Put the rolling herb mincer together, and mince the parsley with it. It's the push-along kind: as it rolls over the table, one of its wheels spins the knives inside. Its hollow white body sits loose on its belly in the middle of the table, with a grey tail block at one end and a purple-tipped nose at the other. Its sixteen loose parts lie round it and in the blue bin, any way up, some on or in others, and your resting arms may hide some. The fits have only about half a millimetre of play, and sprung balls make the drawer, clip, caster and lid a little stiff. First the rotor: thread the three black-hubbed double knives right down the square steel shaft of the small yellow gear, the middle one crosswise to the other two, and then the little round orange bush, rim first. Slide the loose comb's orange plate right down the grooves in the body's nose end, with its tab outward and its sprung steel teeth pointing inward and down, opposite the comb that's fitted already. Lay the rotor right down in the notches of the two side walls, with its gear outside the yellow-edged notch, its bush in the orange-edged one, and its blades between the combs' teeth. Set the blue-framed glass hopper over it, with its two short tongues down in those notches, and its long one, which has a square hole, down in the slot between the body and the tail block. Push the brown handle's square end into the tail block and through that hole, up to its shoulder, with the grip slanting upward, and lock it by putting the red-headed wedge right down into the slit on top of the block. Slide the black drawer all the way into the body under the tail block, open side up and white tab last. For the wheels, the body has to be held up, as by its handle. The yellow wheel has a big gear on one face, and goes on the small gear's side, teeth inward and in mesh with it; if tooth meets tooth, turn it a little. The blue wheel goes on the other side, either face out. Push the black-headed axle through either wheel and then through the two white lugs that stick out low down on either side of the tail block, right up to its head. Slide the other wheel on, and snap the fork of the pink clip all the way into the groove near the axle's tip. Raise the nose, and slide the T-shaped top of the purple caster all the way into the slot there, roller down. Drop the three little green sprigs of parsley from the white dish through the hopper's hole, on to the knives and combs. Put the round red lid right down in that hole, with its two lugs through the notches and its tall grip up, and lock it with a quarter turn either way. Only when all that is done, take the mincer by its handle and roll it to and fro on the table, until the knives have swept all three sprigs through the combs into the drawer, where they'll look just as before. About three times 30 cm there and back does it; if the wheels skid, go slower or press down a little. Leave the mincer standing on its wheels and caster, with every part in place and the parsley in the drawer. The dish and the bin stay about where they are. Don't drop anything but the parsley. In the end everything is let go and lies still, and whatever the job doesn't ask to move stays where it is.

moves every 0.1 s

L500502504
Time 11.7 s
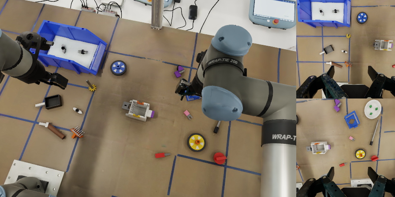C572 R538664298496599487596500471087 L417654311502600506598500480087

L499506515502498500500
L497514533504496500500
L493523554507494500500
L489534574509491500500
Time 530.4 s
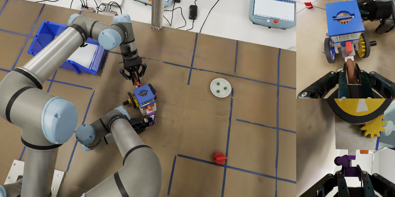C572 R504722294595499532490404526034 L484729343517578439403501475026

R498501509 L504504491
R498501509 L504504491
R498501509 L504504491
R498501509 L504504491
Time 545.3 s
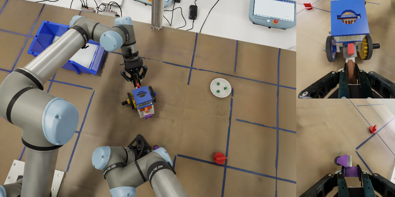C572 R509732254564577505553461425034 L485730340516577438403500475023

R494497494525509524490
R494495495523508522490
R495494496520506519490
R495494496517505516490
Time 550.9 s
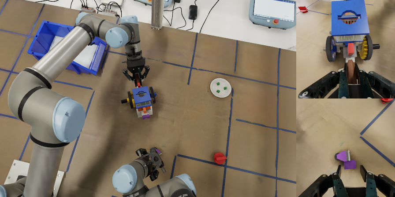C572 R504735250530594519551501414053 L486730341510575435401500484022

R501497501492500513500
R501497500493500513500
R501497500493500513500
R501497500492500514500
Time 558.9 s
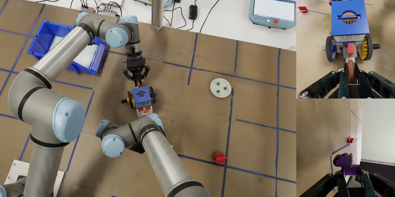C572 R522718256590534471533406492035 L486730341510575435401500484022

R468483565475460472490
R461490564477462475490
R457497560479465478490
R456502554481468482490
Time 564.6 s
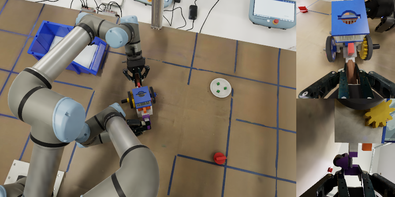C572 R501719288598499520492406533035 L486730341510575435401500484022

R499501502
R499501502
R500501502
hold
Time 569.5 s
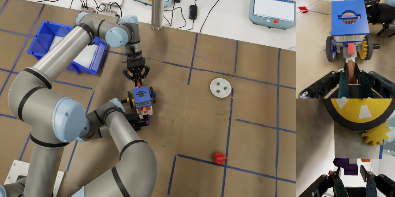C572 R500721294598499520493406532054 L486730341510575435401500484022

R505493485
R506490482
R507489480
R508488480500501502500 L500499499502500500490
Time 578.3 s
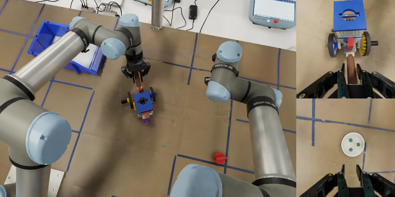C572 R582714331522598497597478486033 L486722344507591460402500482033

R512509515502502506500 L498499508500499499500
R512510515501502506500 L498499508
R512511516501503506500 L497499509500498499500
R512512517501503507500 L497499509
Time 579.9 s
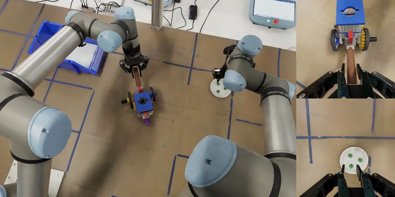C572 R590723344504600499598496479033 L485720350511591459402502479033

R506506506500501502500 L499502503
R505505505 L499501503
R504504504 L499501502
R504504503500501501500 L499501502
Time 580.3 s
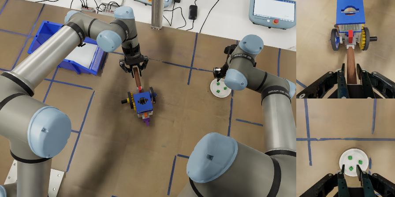C572 R591725346502600499598497479033 L484720350512591459402503479033

R503504503 L499501502
R503504502 L499501501
R503504502500501501500
R503504502
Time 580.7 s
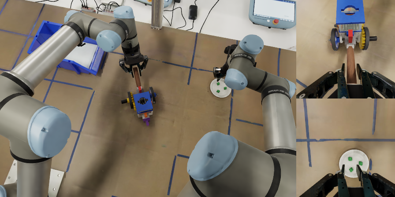C572 R592726346502600499598498479033 L484720350512591460402503479033

R503504502
R503504501
R503504501501501501500
R503503501
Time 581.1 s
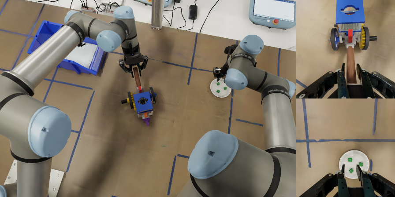C572 R592727347501600499598499478033 L484720350512591459402503479033

R503503502
R503504501
R502505501
R502505501
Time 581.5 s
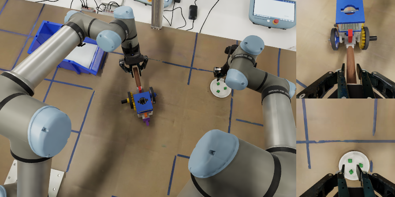C572 R592727347501600500598499478033 L484720350512591459402503479033

R502504501500501501500
R502503501 L500500500499500500466
R502501500 L500500500499500500466
R502501500 L500500500499500500466
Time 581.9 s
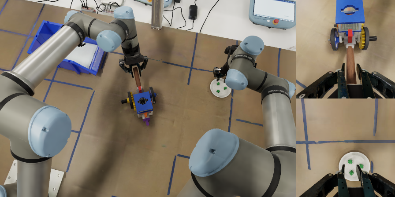C572 R592728347500600500597500478033 L484720350511590459402503479028

R502500500
R502500500 L500500501500500500477
L500500501500500500478
L500500501500500500478
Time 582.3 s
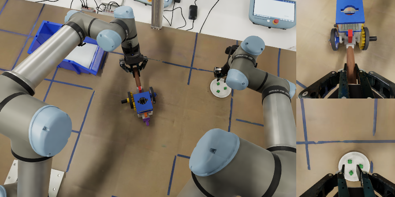C572 R593728347500600500597500477033 L484720350511590459402503479022

L500500500
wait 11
R500503500500492500492
R500505500500485500492
R500508500500478500492
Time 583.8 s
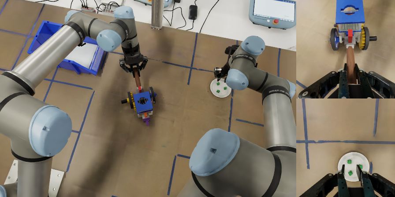C572 R593728348500600500598500482030 L484720350511590459402503479022

R500510499500473500490
R499511499500471500500
R499512499500469500500
R499512499500469500500
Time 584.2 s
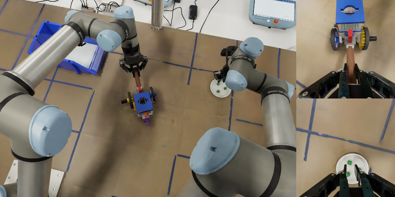C572 R593731348500600500600500506024 L484720350511590459402503479022

R499512499500469500500
R499515499499476500500
R500519499499484500500
R500517499499491500500
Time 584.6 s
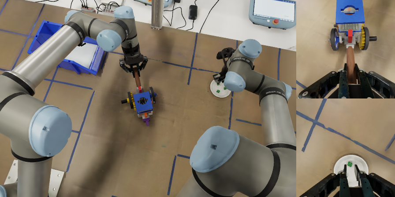C572 R593734347500600500596500526023 L484720350511590459402502479022

R500519499500496500500
R500520499
R499517499
R499514499
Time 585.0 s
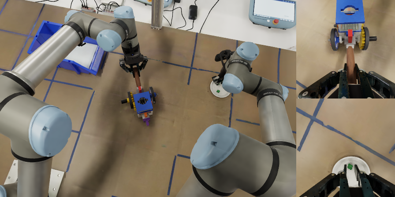C572 R593738347500600500596500529023 L484720350511590459402503479022

R499511499
R499509499
R500507499
R500506499499500500476
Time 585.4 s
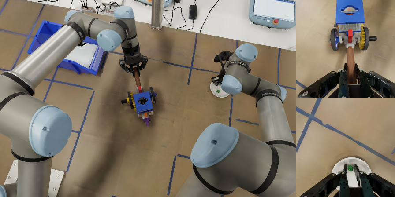C572 R593740347500600500596500529023 L484720350511590459402503479022

R500504499499500500476
R500503499500500500476
hold
R500501500500500500485
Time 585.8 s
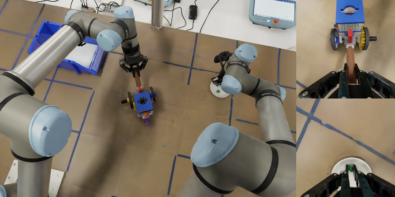C572 R593741347500600500596500529015 L484720350511590459402503479022

R499501500500500500485
R499501500500500501485
hold
hold
hold
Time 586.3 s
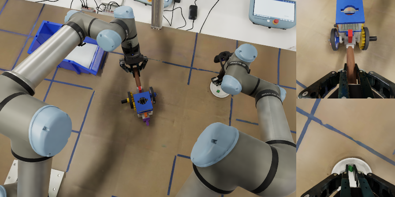C572 R593741347500600500596500529015 L484720350511590459402503479022

hold
R500498499
R500496499
R500490499
R500484499
R501478500
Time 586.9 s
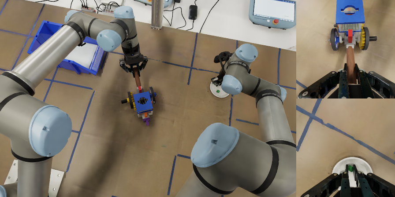C572 R592740347499600500596501529015 L484720350511590459402503479022

R501479501
R501477502
R500476501
R500474501
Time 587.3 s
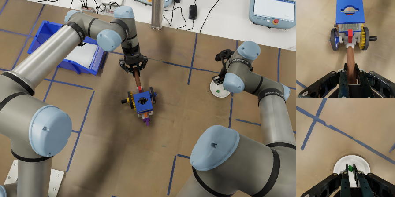C572 R592735347499600500596501529015 L484720350511590459402503479022

R500472501
R499472501
R499471501
R498471501
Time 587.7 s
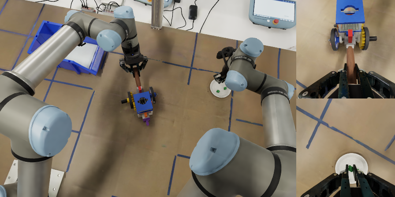C572 R592730347499600500596501529015 L484720350511590459402503479022

R497471501
R497471500
R496471500
R496471500
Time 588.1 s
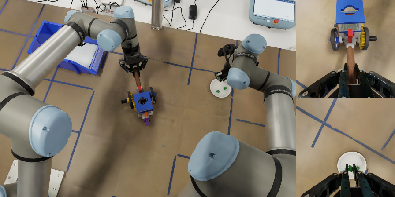C572 R591724346499600500596501529015 L484720350511590459402503479022

R496471500
R497475500
R496475500
R495475499
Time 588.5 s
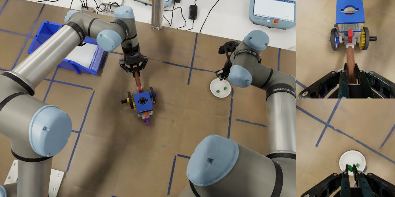C572 R590718346499600500596501529015 L484720350511590459402503479022

R494474499
R493473499
R492473499
R492473499
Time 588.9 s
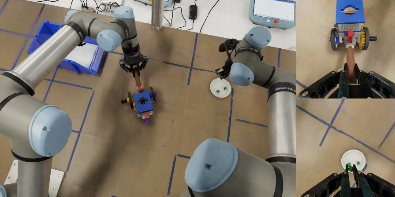C572 R588713345499600500596501529015 L484720350511590459402503479022

R494477499
R493477498
R491477498
R489477497
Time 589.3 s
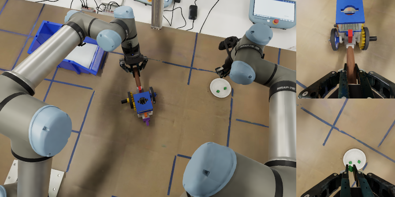C572 R586708345499600500596501529015 L484720350511590459402503479022

R488476497
R488475497
R487475497
R490479498
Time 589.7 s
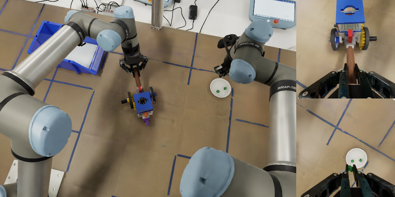C572 R583704344499600500596501529015 L484720350511590459402503479022

R489481497
R488481497
R486481496
R484480495
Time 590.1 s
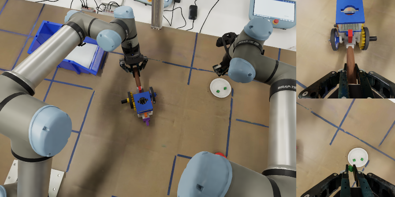C572 R581700343499600500596501529015 L484720350511590459402503479022

R486484496
R490488497
R494492498
R497494499
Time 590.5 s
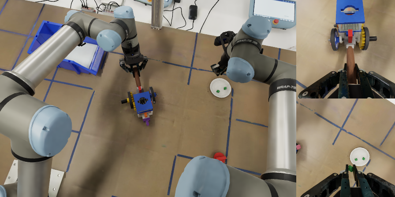C572 R578697342499600500596501529015 L484720350511590459402503479022

R498496499
R499497499
R500497499
R500498500
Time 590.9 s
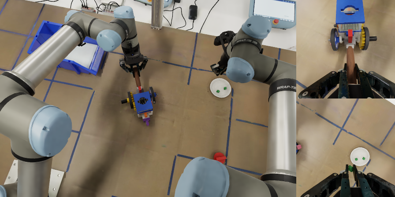C572 R577696342499600500596501529015 L484720350511590459402503479022

hold
hold
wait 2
R472503495500499499490
R411510478499497499490
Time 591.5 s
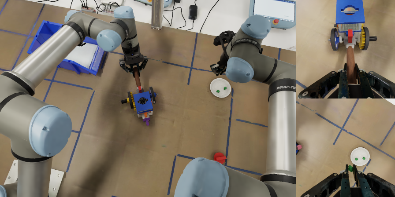C572 R575696342500600500596500529015 L484720350511590459402503479022

R355517455499495499490
R368516457499495500490
R400513465500496500490
R416512464500497500490
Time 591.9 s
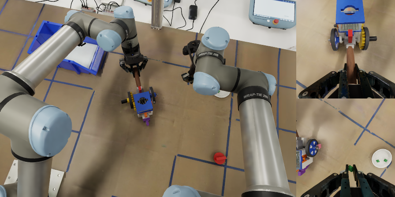C572 R546700333500600500595500533015 L484720350511590459402503479022

R446508475
R463506482
R479504489
R489502494
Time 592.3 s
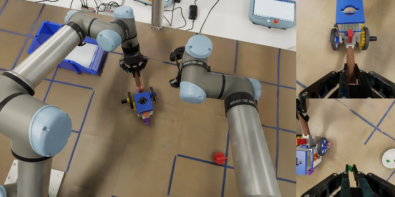C572 R535701328500600500594500534015 L484720350511590459402503479022

R495501497
R498501499
hold
hold
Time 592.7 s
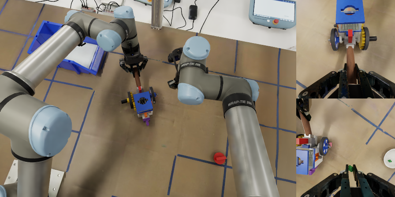C572 R534701327500600500594500534015 L484720350511590459402503479022

R502500501
R502500501
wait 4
R472503495500499500490
R410508478499497500490
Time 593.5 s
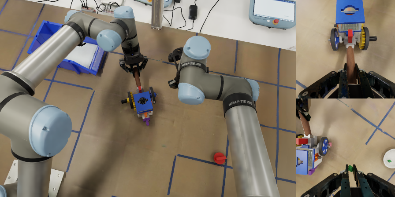C572 R533702327500600500594500534015 L484720350511590459402503479022

R353514455499495500490
R366513456499495500490
R398509463500496500490
R415508463500497500490
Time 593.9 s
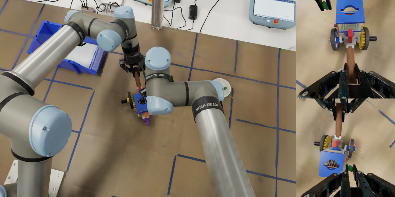C572 R503705319500600499593500538015 L484720350511590459402503479022

R444505474
R461503481
R477502488
R488501493
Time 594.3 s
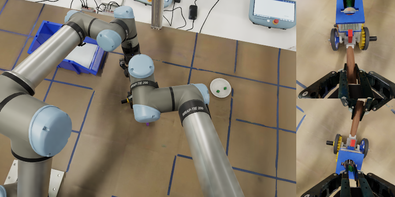C572 R493706314500600499592500539015 L484720350511590459402503479022

R494500496
R497500497
hold
hold
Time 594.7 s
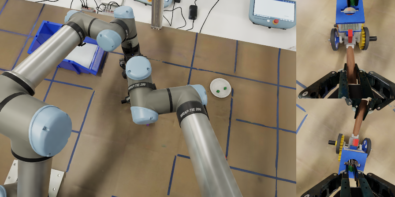C572 R491706313500600499592500539015 L484720350511590459402503479022

hold
R502500501
R502500501
R502500501
R502500501
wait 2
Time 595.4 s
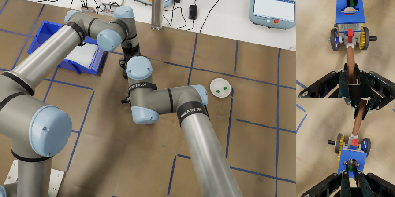C572 R492706313500600499592500539015 L484720350511590459402503479022

hold
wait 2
R499500500500500500515
R499500500500500500515
R499500500500500500515
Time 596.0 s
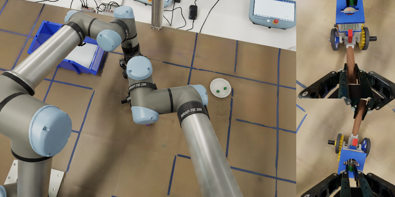C572 R492706313500600499592500539018 L484720350511590459402503479022

R499500500500500500515
R499500500500500500507
hold
hold
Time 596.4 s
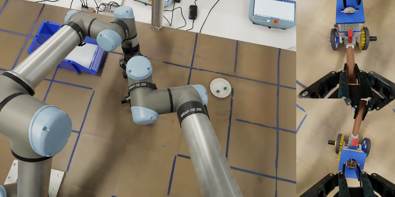C572 R492706313500600499592500539030 L484720350511590459402503479022

hold
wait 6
R500497500
R500494500
R502488500
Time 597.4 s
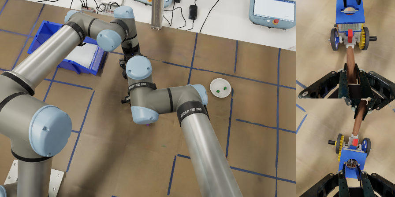C572 R491705313500600499592500539029 L484720350511590459402503479022

R503483500
R504478499
R505477499
R506476499
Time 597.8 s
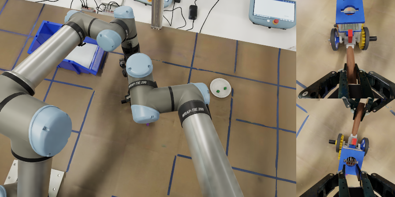C572 R492701313500600499592500539029 L484720350511590459402503479022

R506476499
R506475499
R506476499
R504482500
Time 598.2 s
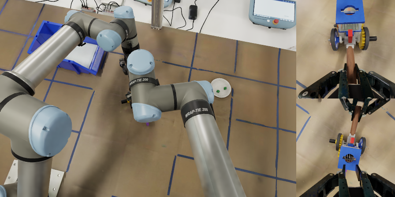C572 R493696312500600499592500539029 L484720350511590459402503479022

R503487500
R502492500
R501495500
R501497500
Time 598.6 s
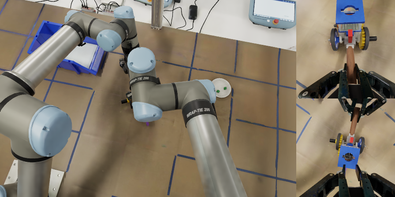C572 R494694312500600499592500539029 L484720350511590459402503479022

R501498500
hold
hold
hold
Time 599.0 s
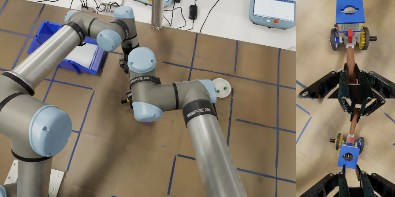C572 R494693312500600499592500539029 L484720350511590459402503479022

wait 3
R509502506500503500500
R534507521500513500500
R573513541500528500500
R619521560500544500500
R606519552500539500500
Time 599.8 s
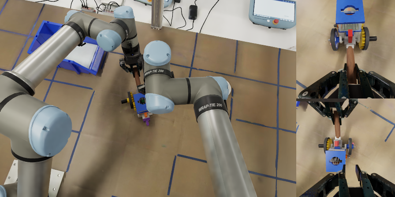C572 R509695320500600499598500520029 L484720350511590459402503479022

R639524555500550500500
R607519539500538500500
R639524538500547500500
R608519527500536500500
